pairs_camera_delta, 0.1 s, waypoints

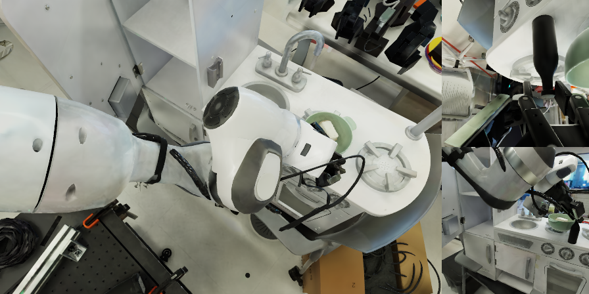R 249 37 608, 73 27 63, -5 -90 44, 32. Camera 937, 0 -42 -91

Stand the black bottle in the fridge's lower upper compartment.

position x=+14 y=-5 z=+12 rotation rx=+1.0 ry=-0.4 rz=-1.4 grip=-1
